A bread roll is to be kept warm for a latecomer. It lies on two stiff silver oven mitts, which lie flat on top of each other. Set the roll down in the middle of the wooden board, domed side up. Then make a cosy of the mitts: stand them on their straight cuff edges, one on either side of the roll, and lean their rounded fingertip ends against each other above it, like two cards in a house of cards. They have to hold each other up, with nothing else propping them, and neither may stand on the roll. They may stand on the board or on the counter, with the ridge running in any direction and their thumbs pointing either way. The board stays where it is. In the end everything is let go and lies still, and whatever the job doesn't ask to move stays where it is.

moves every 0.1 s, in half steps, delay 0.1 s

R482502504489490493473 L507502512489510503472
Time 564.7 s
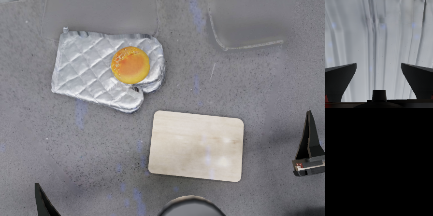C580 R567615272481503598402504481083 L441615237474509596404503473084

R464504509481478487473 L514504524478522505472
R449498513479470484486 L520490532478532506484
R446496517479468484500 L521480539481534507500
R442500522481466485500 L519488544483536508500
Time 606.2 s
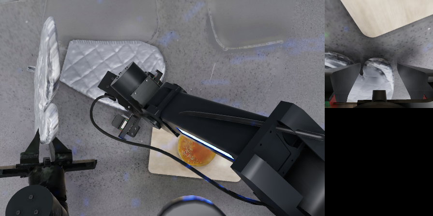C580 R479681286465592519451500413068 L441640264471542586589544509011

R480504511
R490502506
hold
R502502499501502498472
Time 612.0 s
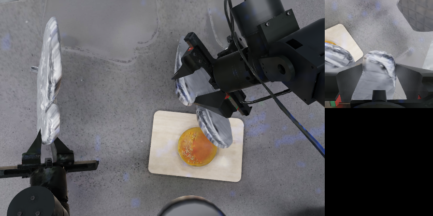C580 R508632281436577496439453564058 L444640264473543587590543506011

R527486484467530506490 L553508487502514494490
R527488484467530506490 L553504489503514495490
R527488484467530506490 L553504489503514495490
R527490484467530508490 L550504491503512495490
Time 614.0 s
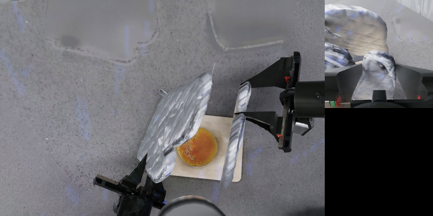C580 R533630276419557513530522593058 L494651252523544587588529462011

R507508489488510505490 L513502499501502496490
R509510488488510507490 L513506499501502498490
R510512486488512505490 L516508496499504498490
R507510487490510506490 L513506497
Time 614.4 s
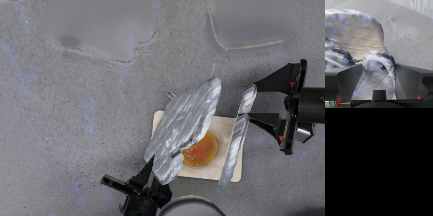C580 R535631276418556516535525590058 L496652252525544586587528460011

R507510489488510505490 L513506497501504498490
R507510489488510505490 L513506497
R506508487490508506490 L513504499501502498490
R503506488493504504490 L506500500
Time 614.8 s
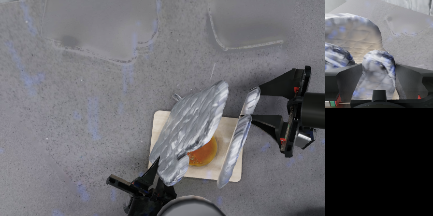C580 R536633275419555519540529587058 L499653251528544585587527458011

R501504490493502502490
R498502491493500502490
R498502491493500502490
R499502489493500502490
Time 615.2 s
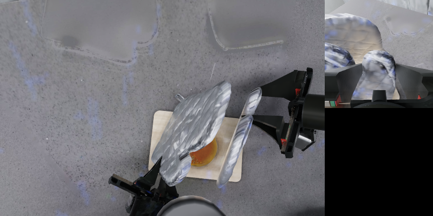C580 R537633275419554520541529586058 L500653251528544585587527458011

R499502489493500502490
R498502491
R498502493
hold
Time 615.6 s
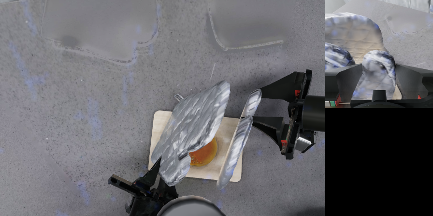C580 R537633274418554519541532585058 L499653251528544585587527458011

hold
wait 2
R498506501499498498490 L501506498
R495510503 L502510499501500504490
R495512503499498496490 L504512499
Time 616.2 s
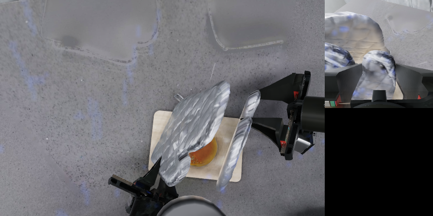C580 R536634274418554517540534585058 L500654251528544586587527458011

R497514505500498494490 L504512499502500507490
R496516507500500492490 L504512499504498507490
R495516509500500492490 L505520495502500509490
R500500500500500500490 L500500500500500500490
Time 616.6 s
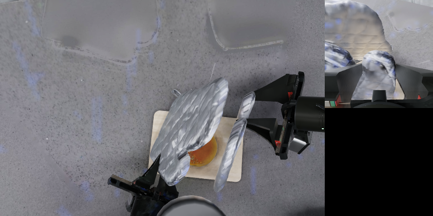C580 R535636274419557516540534585058 L499652252525540588588528462011

R500500500 L500500500
L501506498
hold
hold
